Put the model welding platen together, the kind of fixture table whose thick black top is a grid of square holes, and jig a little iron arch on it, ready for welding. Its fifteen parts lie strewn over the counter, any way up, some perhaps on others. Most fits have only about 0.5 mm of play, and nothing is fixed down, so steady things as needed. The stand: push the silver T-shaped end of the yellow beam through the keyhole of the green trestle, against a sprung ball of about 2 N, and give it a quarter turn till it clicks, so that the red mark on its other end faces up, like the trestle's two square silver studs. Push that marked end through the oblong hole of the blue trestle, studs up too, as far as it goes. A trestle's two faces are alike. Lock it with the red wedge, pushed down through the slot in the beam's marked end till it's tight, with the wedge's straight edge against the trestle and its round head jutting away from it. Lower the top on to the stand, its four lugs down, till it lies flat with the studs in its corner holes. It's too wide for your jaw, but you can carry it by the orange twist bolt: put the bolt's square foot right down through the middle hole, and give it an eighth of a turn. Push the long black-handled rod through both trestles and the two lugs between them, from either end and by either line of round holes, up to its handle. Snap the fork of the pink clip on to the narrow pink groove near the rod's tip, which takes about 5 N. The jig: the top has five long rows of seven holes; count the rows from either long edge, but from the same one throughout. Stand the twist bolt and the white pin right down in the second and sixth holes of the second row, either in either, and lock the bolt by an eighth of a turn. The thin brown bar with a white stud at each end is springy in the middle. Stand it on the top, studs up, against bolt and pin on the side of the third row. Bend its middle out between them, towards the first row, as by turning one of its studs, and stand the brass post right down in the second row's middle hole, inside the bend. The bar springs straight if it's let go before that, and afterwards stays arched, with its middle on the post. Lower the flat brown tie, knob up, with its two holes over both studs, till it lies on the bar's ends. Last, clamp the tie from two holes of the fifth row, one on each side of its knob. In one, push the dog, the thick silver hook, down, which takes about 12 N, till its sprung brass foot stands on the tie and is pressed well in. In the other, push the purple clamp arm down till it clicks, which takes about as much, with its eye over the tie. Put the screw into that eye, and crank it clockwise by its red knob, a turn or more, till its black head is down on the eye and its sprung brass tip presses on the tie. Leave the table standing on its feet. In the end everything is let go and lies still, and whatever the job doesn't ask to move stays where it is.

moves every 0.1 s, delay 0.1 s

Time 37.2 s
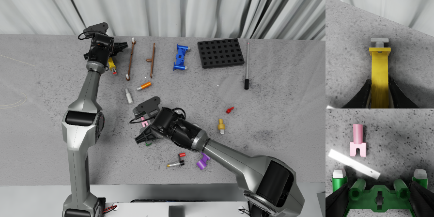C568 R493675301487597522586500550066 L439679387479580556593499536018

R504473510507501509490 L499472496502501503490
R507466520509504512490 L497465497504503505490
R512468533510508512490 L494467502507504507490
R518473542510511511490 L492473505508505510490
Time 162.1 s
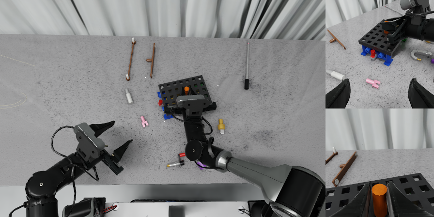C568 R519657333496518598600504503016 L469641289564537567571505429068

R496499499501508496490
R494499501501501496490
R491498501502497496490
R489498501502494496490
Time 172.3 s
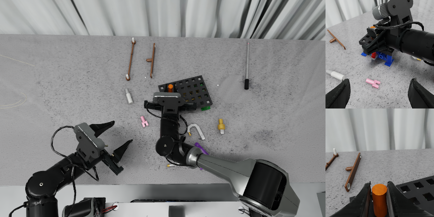C568 R505657336503518598600499497016 L469641289564537567571505429068

R499500501501488500490
R499500501501482500490
R499500501500480500490
R498500502500478500490
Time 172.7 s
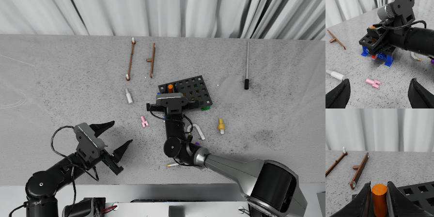C568 R505657336486517598599498514016 L469641289564537567571505429068

R498499502500478500490
R499499501500479501490
R499499501500480501490
R499499501500481501490
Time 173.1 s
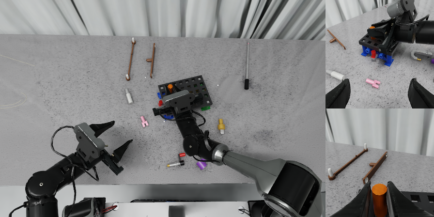C568 R504657335461517591592497540016 L469641289564537567571505429068

R499499501500482502490
R500499501500483502490
R500499501499484503490
R500500501499486502490
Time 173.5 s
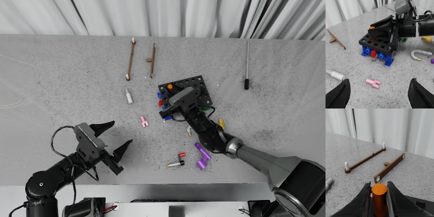C568 R503657335442517580580496559016 L469641289564537567571505429068

R500500501498488503490
R501500501498492503490
R501500501498495503490
R501500502498499503490
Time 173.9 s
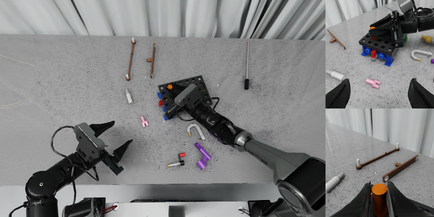C568 R503657335432518571571496570016 L469641289564537567571505429068

R501500503498501504490
R501500503498503504490
R501499504498503504490
R501499504498503504490
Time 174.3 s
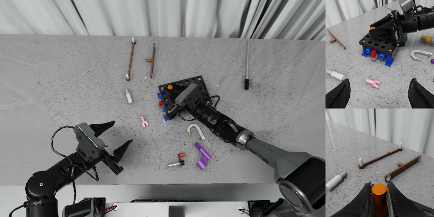C568 R503657334430518570570496571016 L469641289564537567571505429068

R502500504498503503490
R501500503499503503490
R501499503499502503490
R500499502
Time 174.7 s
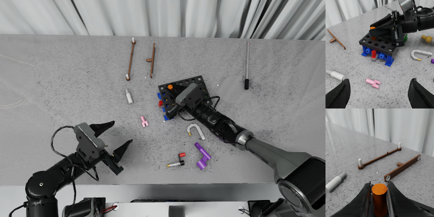C568 R503657335432518571572499570016 L469641289564537567571505429068

hold
hold
R500498501 L501504497499503505500
R500496500 L502508495498507511500
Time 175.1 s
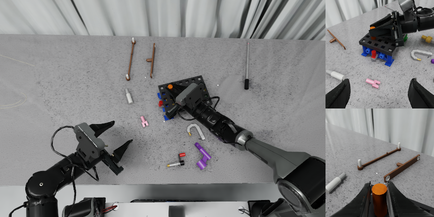C568 R503657335432517571572499570016 L469641289564537567571505429068

R500497500501500501514 L501512493497510517500
R500497500501500501513 L500515492497512521500
R506496494501500500510 L497515492497512522500
R513489487 L494514493497512522500
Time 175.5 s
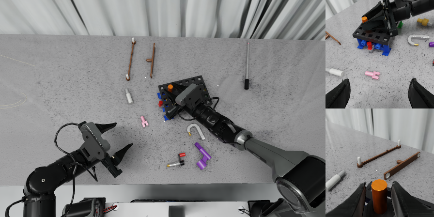C568 R504660334432520571572500569027 L470644287563551558559517421068

R522482486503502501500 L491513495498511523500
R528474488504504501500 L489512496499511523500
R535469497505507499516 L487509499500510522500
R540468505505510496516 L486507501501509521500
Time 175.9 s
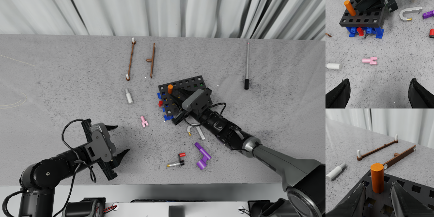C568 R511657330434521573574499567035 L468647285558566548542527413068

R537473509504511496508 L487505502502507518500
R538475509503512495515 L487504503503506517495
R540476509502512495515 L486503504503506517495
R542475508502513494508 L485501506504506517500
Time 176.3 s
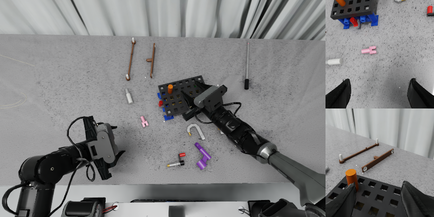C568 R523651332445523581582494557057 L466648285550575544528533410064

R545477506501513494511 L484500508505505518500
R546479502500512493511 L483498509505505519500
R546481501499512494505 L482498510506505519500
R545486496498511494500 L482496511506505518500
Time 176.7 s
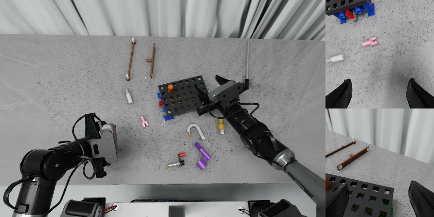C568 R537646333459528587588489545068 L463648287542581541515539409064

R545491493497511494500 L481495513507505518500
R545495491496511494500 L481494514508505519500
R544499486495510494500 L481497516507505520500
R542501482494509494500 L481499517507505520500
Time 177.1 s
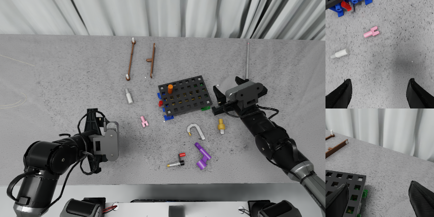C568 R552644330471534590593487535068 L460649289532586540501542409064

R541503480493508494500 L481500519507505519500
R537505475492506495500 L482503520507505519500
R533507470492504496500 L483504522507506519500
R529508468491502497500 L484505523507507520500
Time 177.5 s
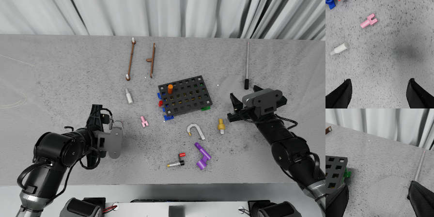C568 R564644321480542589595486528068 L458652292521590537488540409064

R520508464492499499500 L485504525508508520500
R511508460492496500500 L486503526509509520500
R505509459493494501500 L486501526509509519500
R496507460495491501500 L488500526509510519500
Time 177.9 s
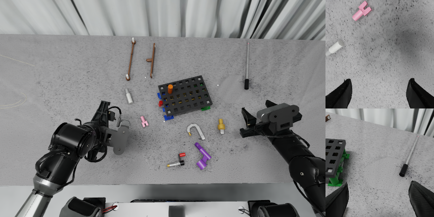C568 R570645308479546586595488530068 L457657297510593535473537411064

R487505460497488502500 L489499526510511520500
R482503463498487503500 L489498526510511519500
R477500464501485504500 L490498528511513521500
R472498465503484505500 L492498530511515522500
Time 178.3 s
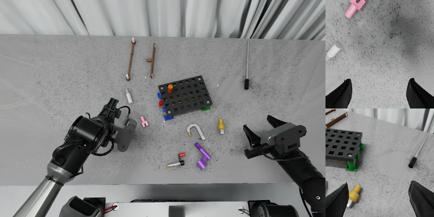C568 R566643295469543585591489539068 L457661301501594535459532415064

R476500476501487504500 L492494525511512518500
R480501485499489504500 L494494526511513518500
R485503491498491503500 L496494528511515520500
R487504494497493504500 L500495531511519523500
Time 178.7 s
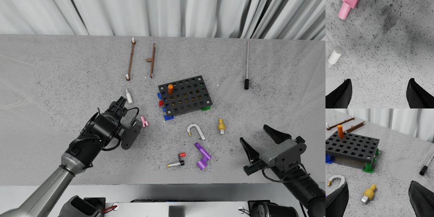C568 R562640288461536585587485547068 L458665306492593537444526421064

R488505497496494504500 L502494532512521524500
R490506499495496504500 L505492532513522523500
R491506500494496504500 L507491532513522522500
R493506501494497504500 L509490530513522521500
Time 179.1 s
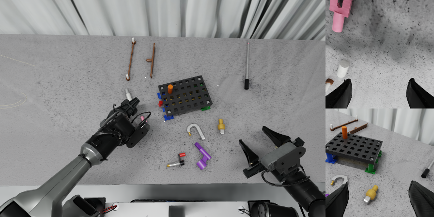C568 R560640287459535584586484549068 L462670312482589541426516435064

R494506501494497504500 L509488527513521520500
R494506501494497504500 L507485524513518517500
R495504501496497503500 L505483522512516515500
R496501500498498501500 L503482519511514513500
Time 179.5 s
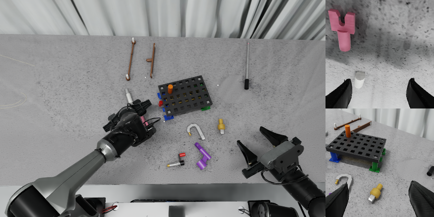C568 R560642288456538582586489551068 L467673316478586547415507448064

R498499500 L502481518511513511500
L502479518511512511500
L502478517512512510500
L502478517512512510500
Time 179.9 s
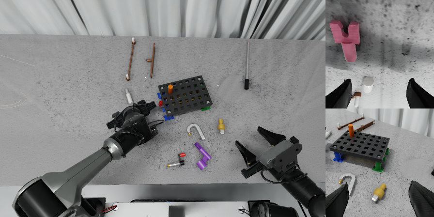C568 R559641287455538581585490552068 L469675317477584549411502455064

L503478517512512510500
L500478515511510509500
L497477513510508507500
L496475512510507506500
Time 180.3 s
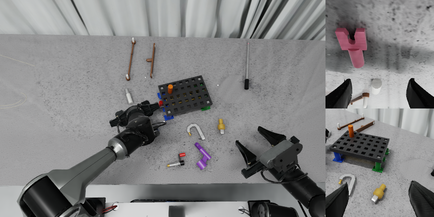C568 R559641288455538581585490552068 L471676319477583551409500459064

L495475512510506506500
L495475512510506506500
L495475512510506506500
L496476511510505505500
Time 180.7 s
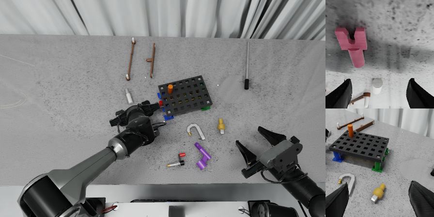C568 R559641288455538581585490552068 L471675319477582553408500461064

L496480510508504505500
L496486508506503504500
L497492505504502503500
L498495503503501502500
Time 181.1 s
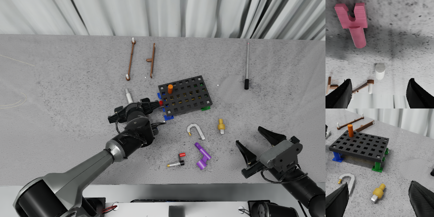C568 R559641288455538581585490552068 L471670321477578559407500464064

L498499501
L498501500
L499502499
L499502499
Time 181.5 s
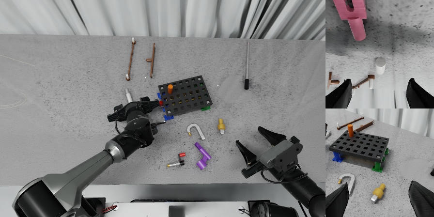C568 R559641288455538581585490552068 L470670322477576560406500465064

hold
hold
hold
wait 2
L498507506500500500480
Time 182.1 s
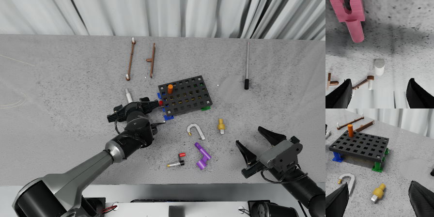C568 R559641288455538581585490552068 L470670322477577560407499465064

L496513511500499500480
L496513510499499500489
L495516510499499501491
L495515509499499501492
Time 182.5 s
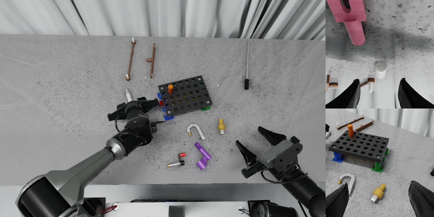C568 R559641288455538581585490552068 L470673324477577560407500464041

L494514509
L495512508
L495511507
L496510507
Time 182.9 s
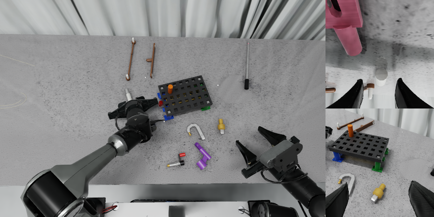C568 R559641288455538581585490552068 L469676327477576560407499465037

L496509505
L496508505
L495508505
L496507504
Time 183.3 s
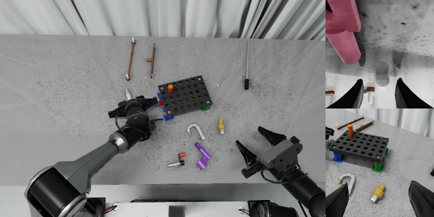C568 R559641288455538581585490552068 L469678328477576560406499465037

L496505502
L497504501
L497503500
L497503500
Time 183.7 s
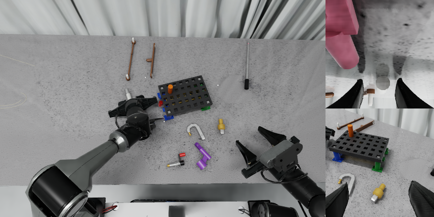C568 R559641288455538581585490552068 L468679329477576560406499465037

L497503500
L497502500
L498501500
L498501500
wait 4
L500501499500500500464
L500501499500500500464
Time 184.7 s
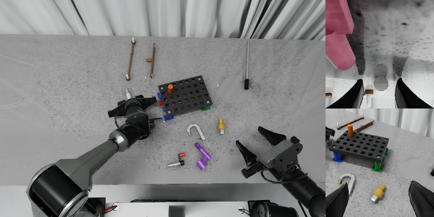C568 R559641288455538581585490552068 L468679329476576560407499464023

L500501499500500500478
L500501499500500500486
L500501499500500500486
L500501499500500500486
L500491499
L499481499
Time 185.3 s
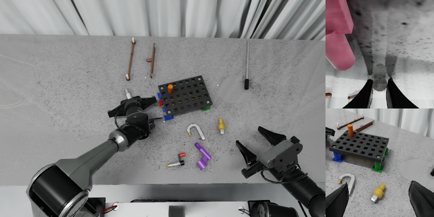C568 R559641288455538581585490552068 L468679329476577560407499464016

L497474501500498498490
L495467504502495495490
L493467510504490491490
L491471513505486488490
